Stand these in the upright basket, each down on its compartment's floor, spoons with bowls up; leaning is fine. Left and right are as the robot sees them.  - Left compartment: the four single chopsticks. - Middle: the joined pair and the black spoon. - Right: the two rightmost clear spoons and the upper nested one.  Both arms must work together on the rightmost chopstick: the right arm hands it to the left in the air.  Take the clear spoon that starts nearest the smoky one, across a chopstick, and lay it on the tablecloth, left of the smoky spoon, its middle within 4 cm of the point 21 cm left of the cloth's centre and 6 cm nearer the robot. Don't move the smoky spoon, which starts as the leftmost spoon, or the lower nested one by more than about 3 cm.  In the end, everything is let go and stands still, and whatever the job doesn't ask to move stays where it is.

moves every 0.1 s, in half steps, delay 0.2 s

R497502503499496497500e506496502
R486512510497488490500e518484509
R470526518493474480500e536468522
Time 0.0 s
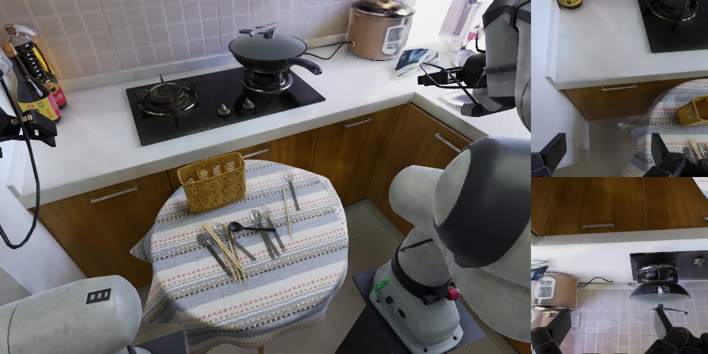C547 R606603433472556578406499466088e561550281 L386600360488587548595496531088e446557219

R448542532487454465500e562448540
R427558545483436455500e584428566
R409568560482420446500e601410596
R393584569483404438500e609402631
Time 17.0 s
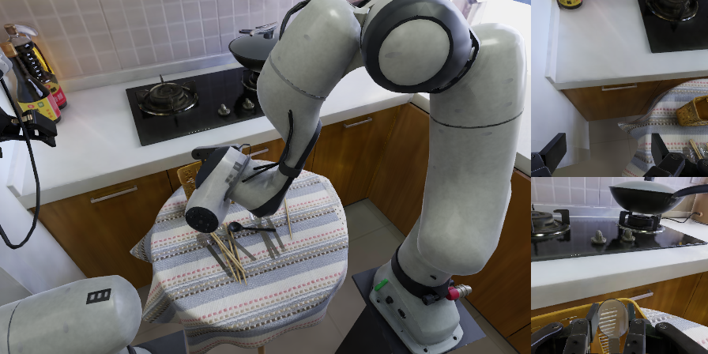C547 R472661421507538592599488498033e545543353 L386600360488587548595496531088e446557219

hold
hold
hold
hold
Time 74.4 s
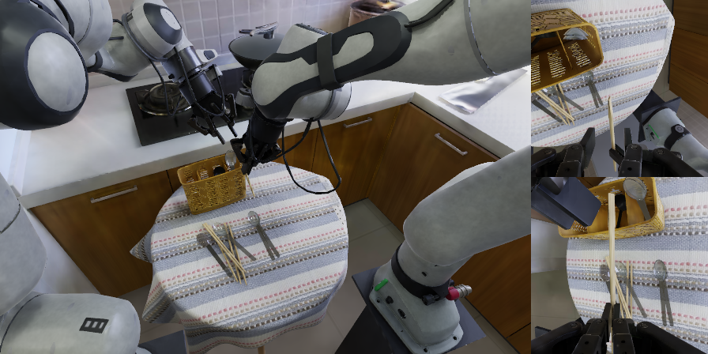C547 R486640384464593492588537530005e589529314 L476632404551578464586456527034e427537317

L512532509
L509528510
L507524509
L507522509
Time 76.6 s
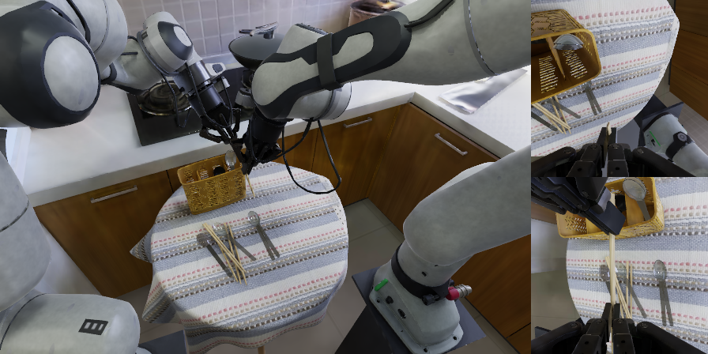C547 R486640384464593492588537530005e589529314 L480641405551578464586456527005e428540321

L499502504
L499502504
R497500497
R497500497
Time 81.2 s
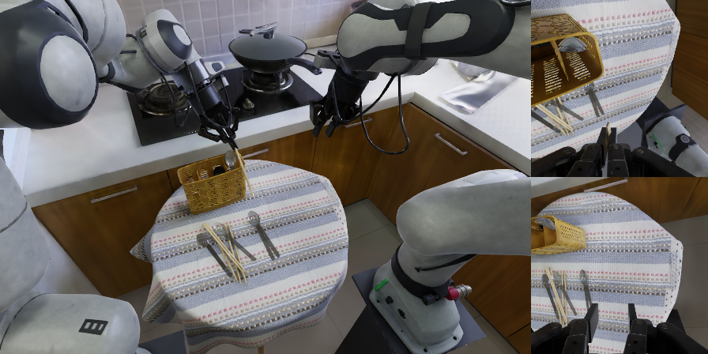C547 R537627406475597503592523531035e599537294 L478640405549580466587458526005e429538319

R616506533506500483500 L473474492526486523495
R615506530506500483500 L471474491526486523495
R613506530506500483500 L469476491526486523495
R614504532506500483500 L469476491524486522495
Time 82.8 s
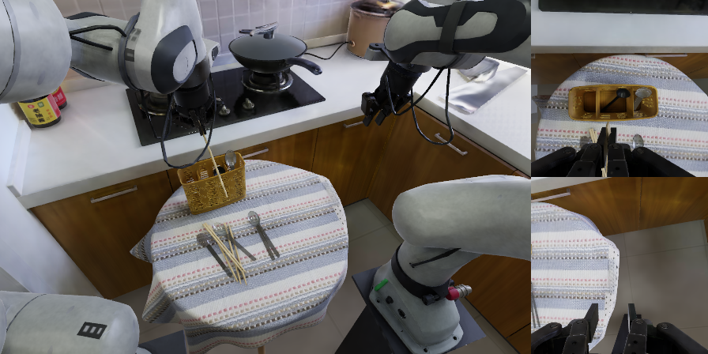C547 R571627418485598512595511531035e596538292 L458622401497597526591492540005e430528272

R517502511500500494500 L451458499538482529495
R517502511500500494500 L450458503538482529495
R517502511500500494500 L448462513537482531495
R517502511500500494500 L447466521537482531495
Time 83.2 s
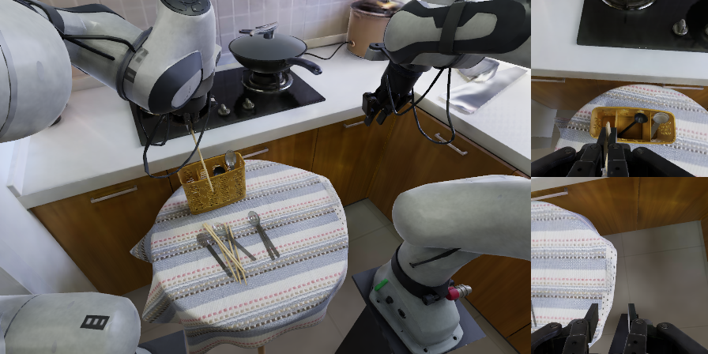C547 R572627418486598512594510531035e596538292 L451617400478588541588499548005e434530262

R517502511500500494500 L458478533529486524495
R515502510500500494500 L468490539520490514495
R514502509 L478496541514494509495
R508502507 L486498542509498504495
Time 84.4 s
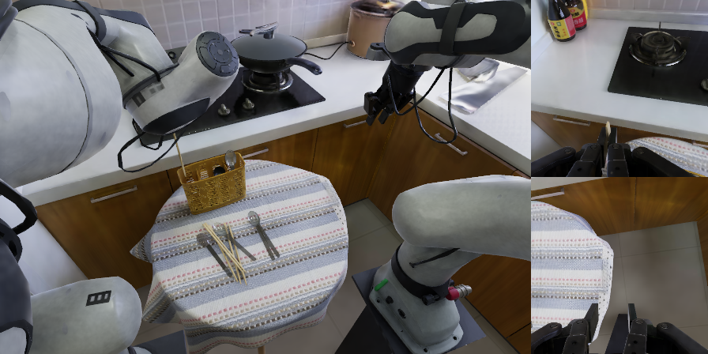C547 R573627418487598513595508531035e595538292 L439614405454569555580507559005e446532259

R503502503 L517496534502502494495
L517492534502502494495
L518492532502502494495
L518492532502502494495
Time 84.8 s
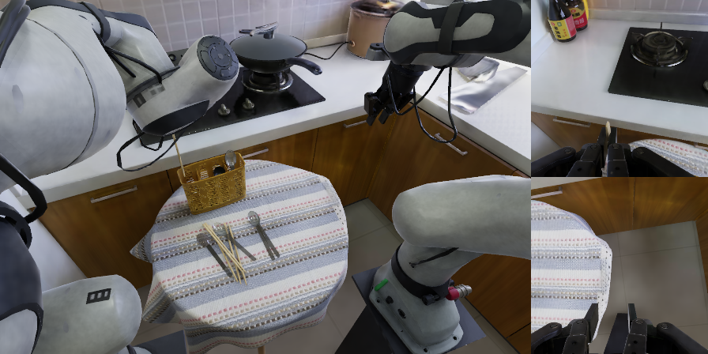C547 R573628419488599512595508531035e595537293 L438615406453569555580507560005e446532261

L516492532502502494495
L516492532502502494495
L516492532502502494495
L516492532502502494495
L516492532502502494495
L513496528
L509500521
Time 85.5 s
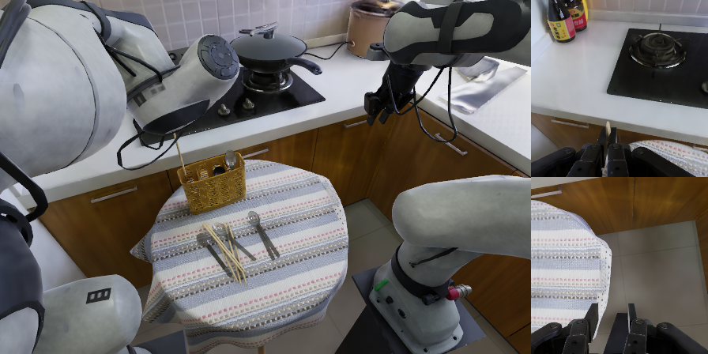C547 R574628419488599512595507531035e595537293 L438615407453569556580506560005e446532261

L507504511
L504502506
hold
hold
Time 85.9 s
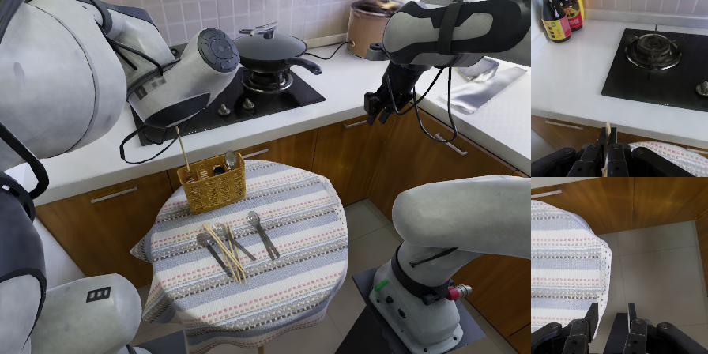C547 R574628419488599512595507531035e595537293 L440615410455569556580504560005e445531264

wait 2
L501526498
L501554498
L501584496
L499606491
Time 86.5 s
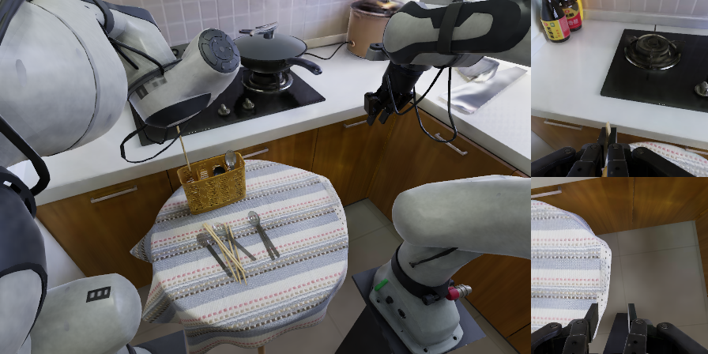C547 R574628419488599512595507531035e595537293 L440615411455569557580504560005e445531266

L498598489
L496586488
L496572488
L496568488
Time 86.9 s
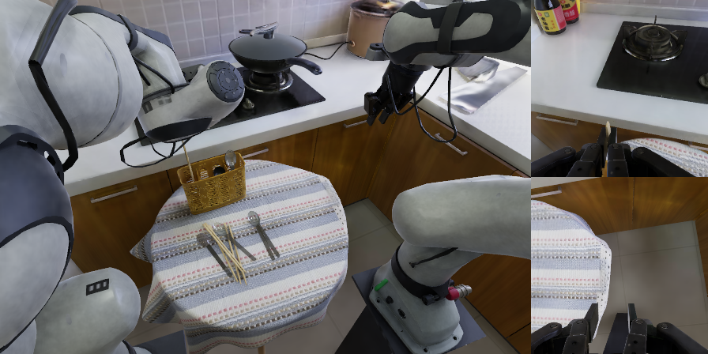C547 R574628419488599512595507531035e595537293 L441628411455569557580504559005e446531272

L497570486
L497570486
L497572484
L497570486
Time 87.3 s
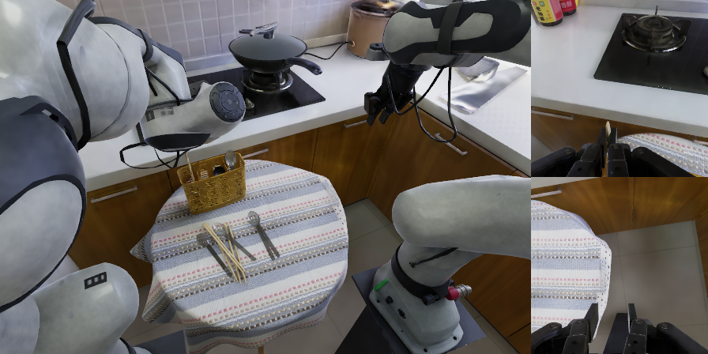C547 R574628419488599512595507531035e595537293 L441637411455568557580504559005e446530279

L497564486
L497554486
L496544488
L496536488
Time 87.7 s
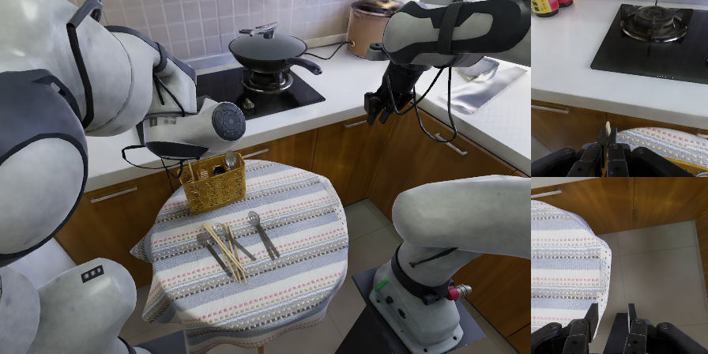C547 R574628419488599512595507531035e595537293 L441646410456569558581503559005e444530285

L495530490
L495520492
L494518493
L493516495
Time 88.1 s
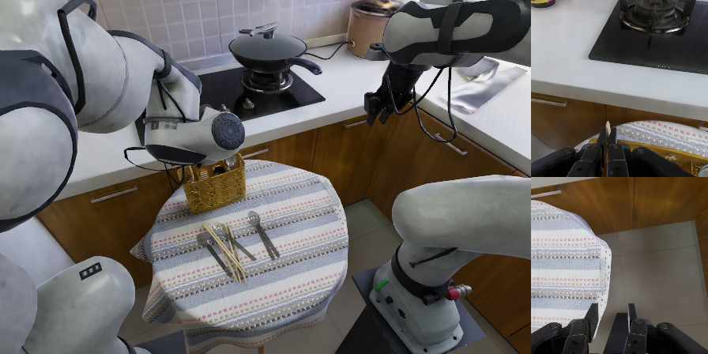C547 R574628419488599512595507531035e595537293 L442651409457570557581502559005e440530290

L493518495
L496522494
L496518494
L496512494
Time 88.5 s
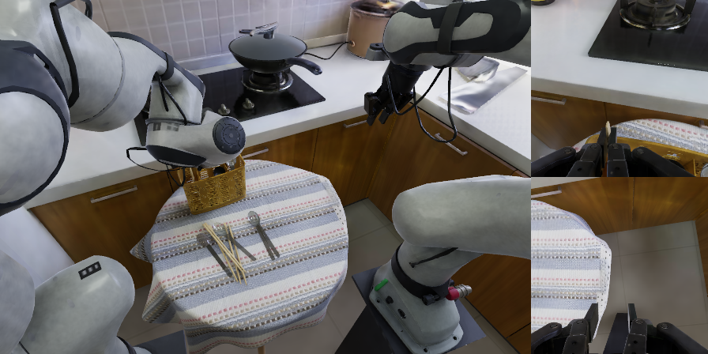C547 R574628419488599512595507531035e595537293 L442653409456569557581502559005e438530292

L493508495497498503514
L491502495499500504513
L491502495498500506513
L491502495
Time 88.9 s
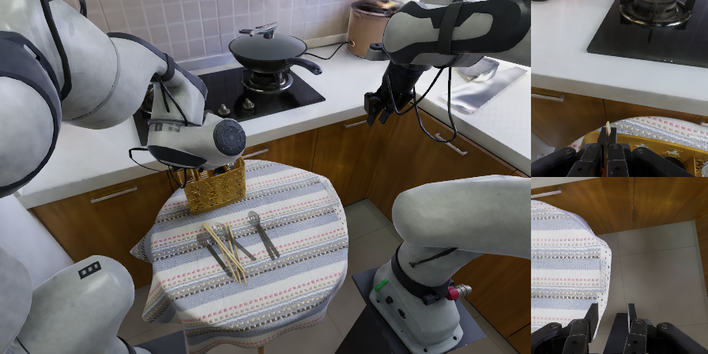C547 R574628419488599512595507531035e595537293 L442655409457570557581502559011e436530294

L491502495
L491502495
L491502495
L491502495
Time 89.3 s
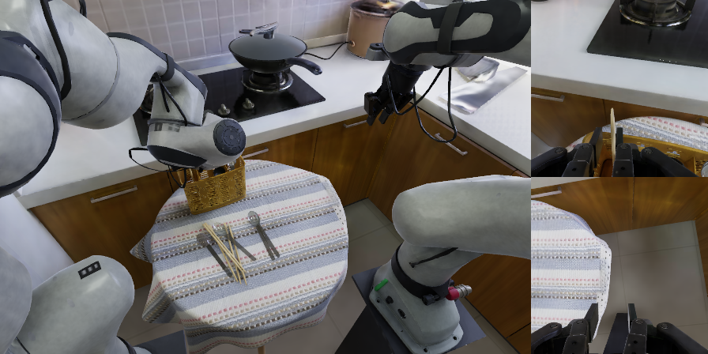C547 R574628419488599512595507531035e595537293 L442655409457570557581502559018e436530294

L493502495
L496502494
L498504495
L498504495
L498504495
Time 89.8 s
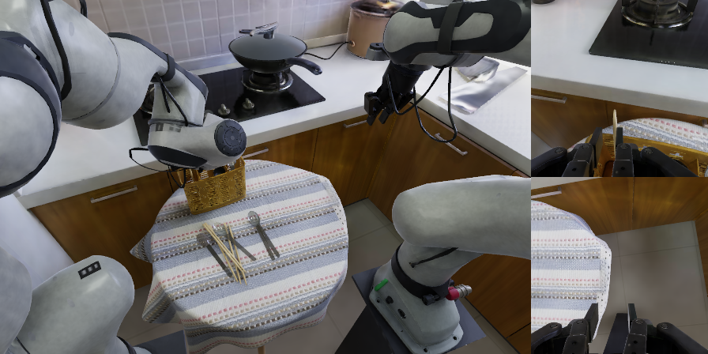C547 R574628419488599512595507531035e595537293 L441655409456569557580503559018e436530294

L498504495
L498504495
L498504495
L498504495
L500504496
L500504496
L500502496
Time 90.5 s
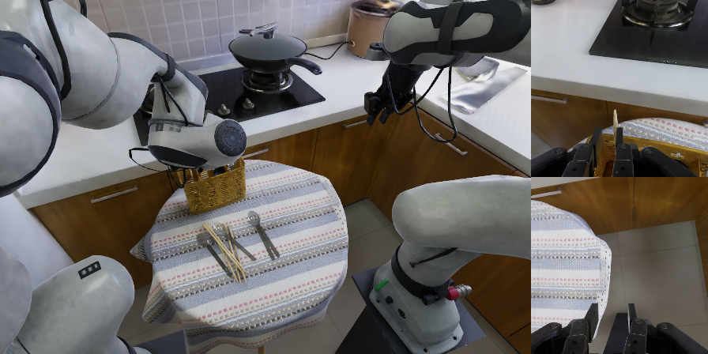C547 R574628419488599512595507531035e595537293 L441655409455569557581504559018e436530294

L500502496
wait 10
L511482487
L520466475
L529464451499498497500
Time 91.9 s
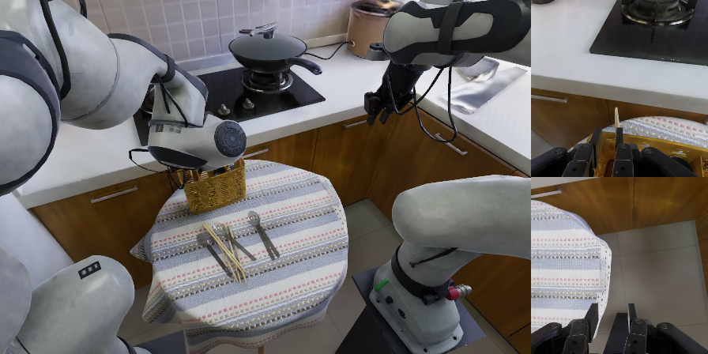C547 R574628419488599512595507531035e595537293 L441656408455570556581505559018e436530294

L529458434500498496500
L522460436501498496500
L515476431500500494500
L512496428495498490500
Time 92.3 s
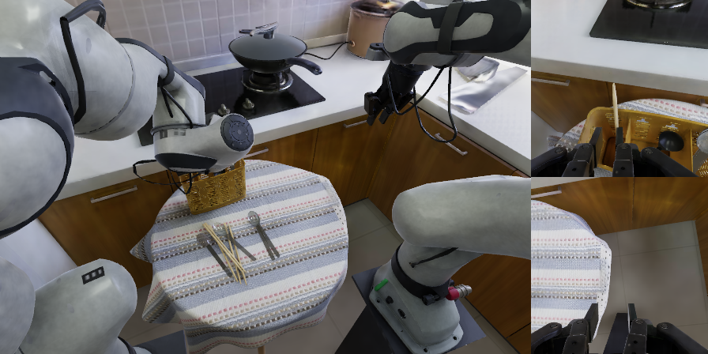C547 R574628419488599512595507531035e595537293 L447655401458575550580505559018e441530287

L511514425490498486500
L511530425487498482500
L515538427484498479500
L515540431484496479500
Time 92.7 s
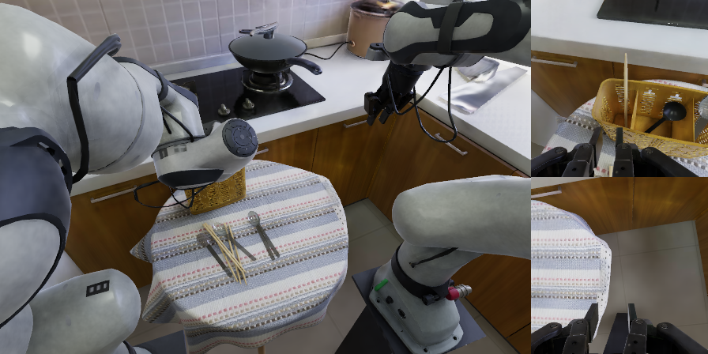C547 R574628419488599512595507531035e595537293 L451656389460580546580505560018e445530275

L514550439481496476514
L513562447480496473514
L511560459481498476513
L508576478478496474500
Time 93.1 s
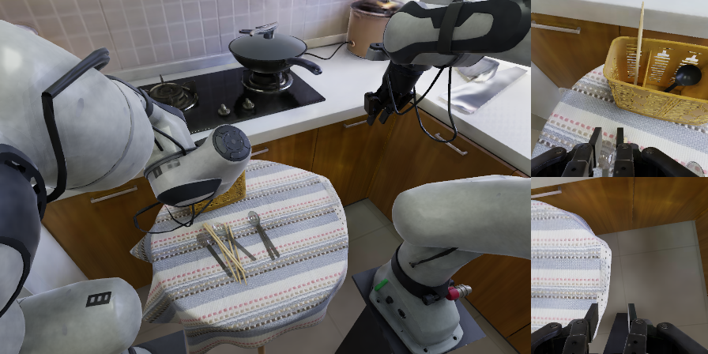C547 R574628419488599512595507531035e595537293 L453663378467587537579504561025e443530273

L509590493473496470500
L511588504475496471500
L507584522478496474500
L506574536482498478500
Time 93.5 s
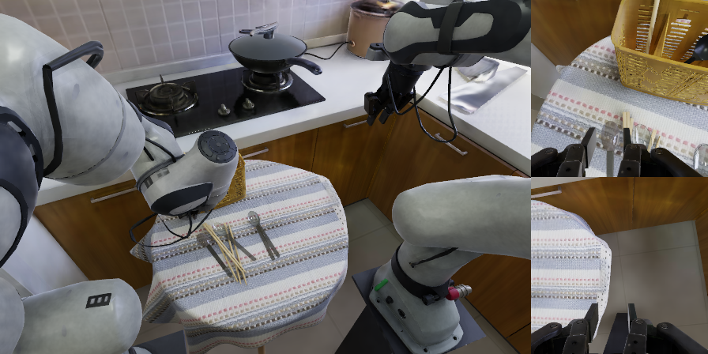C547 R574628419488599512595507531035e595537293 L453673373475593528578503562032e439529281

L507562543488496481500
L510548540493494485500
L511538538496494488500
L510528536499496491500
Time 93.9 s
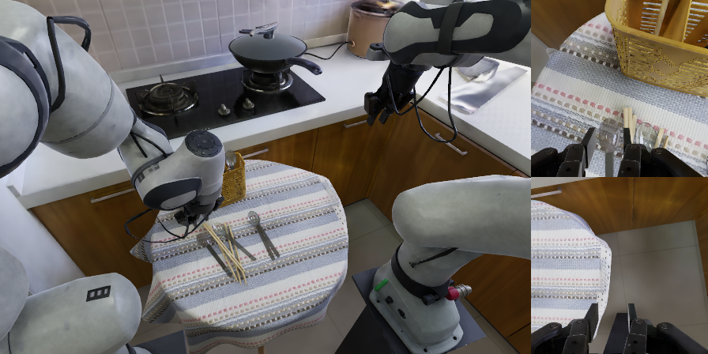C547 R574628419488599512595507531035e595537293 L452683375482597518579503562032e431530298

L506520534502496494500
L503516533504496495500
L500514528503496497500
L501514526
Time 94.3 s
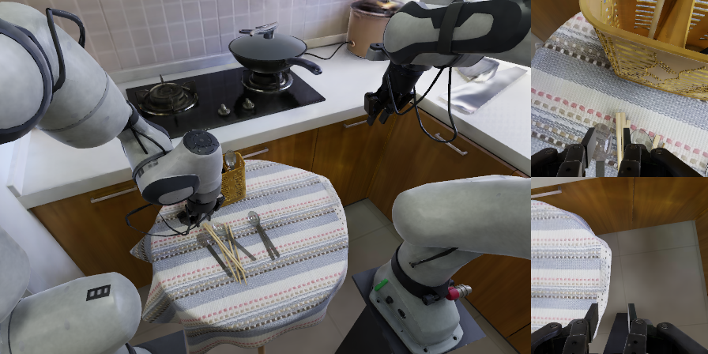C547 R574628419488599512595507531035e595537293 L452687378485598516578502562032e426533307

L503514527
L503514527
L504510523
L504508518
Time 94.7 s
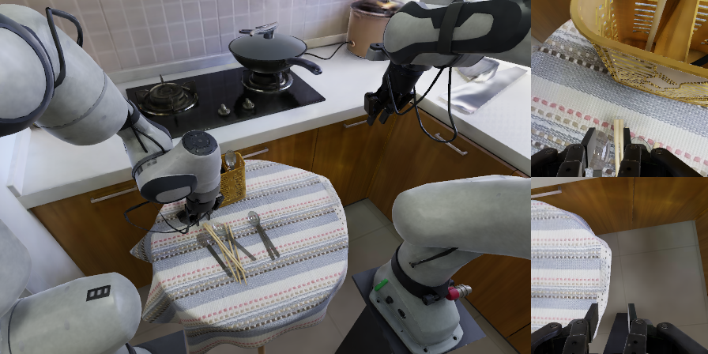C547 R574628419488599512595507531035e595537293 L452689380486598517579501562032e425534310

L504506517
L503502514
L503502514
L503502514
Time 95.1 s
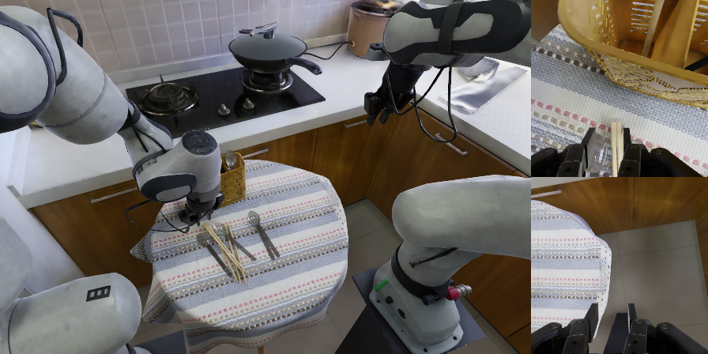C547 R574628419488599512595507531035e595537293 L452690381486598516578501562032e424535312

L501502515
L501502515
L501502515
L501502515
L501502513
L502502511
L504502508
L502502505
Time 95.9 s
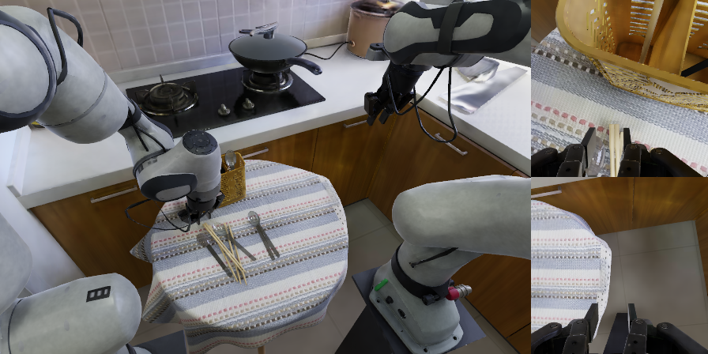C547 R574628419488599512595507531035e595537293 L452690382486598517578500563032e424535312

L500502504
hold
hold
hold
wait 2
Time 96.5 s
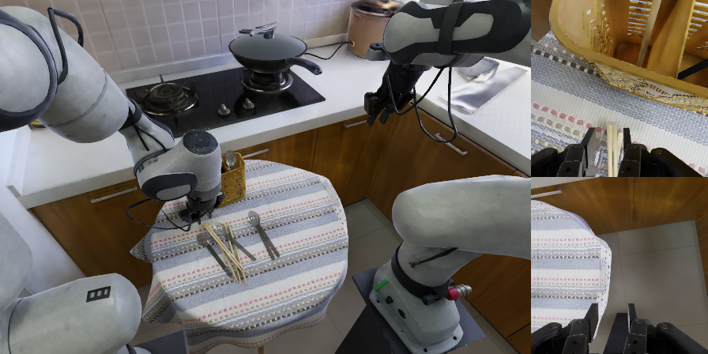C547 R574628419488599512595507531035e595537293 L452690382486598517578500563032e423535313

hold
hold
hold
hold
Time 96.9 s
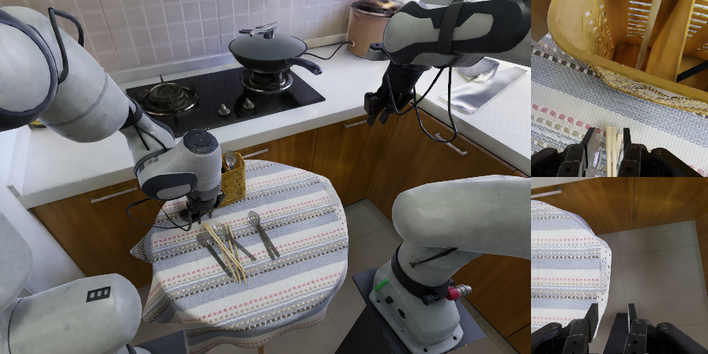C547 R574628419488599512595507531035e595537293 L452690382486598517577500563032e423535313

hold
L501514498500498500491
L501524496500498500491
L504530495498498499492
L506532496
L505530498
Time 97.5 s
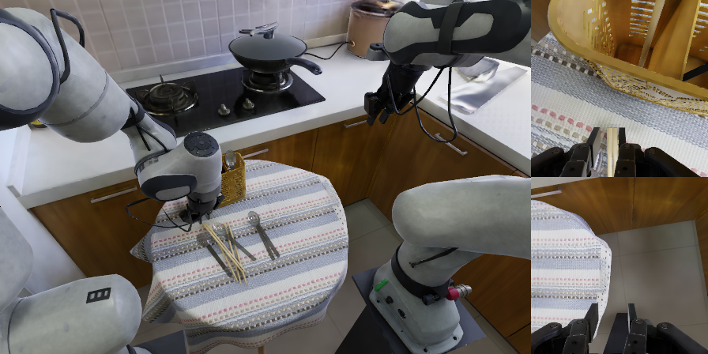C547 R574628419488599512595507531035e595537293 L452692382485597518577500564023e423536315

L504526500
L504522501
L504518501
L504514501
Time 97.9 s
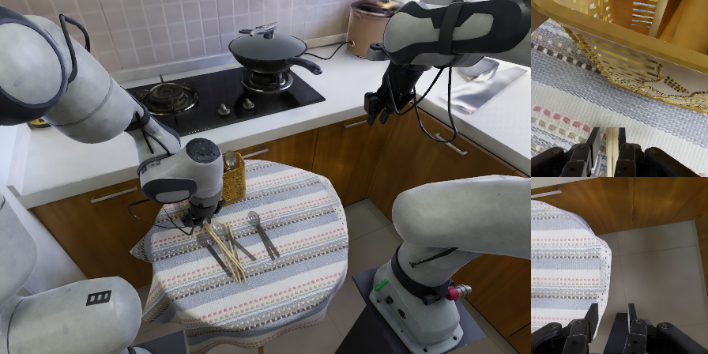C547 R574628419488599512595507531035e595537293 L452696382486598517577500564023e422539319

L504512501
L504508501
L502506501
L503504499
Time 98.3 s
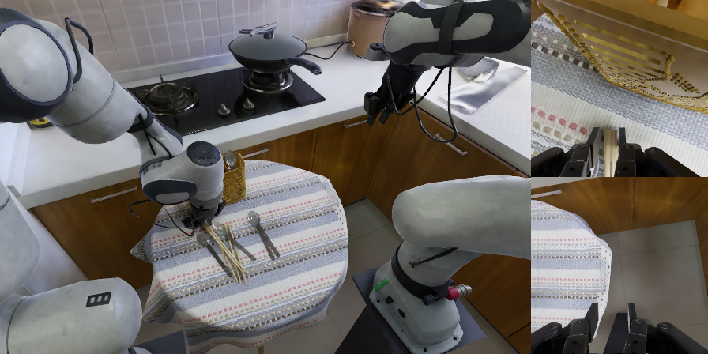C547 R574628419488599512595507531035e595537293 L452699382486598517577500564023e421540322

hold
hold
hold
hold
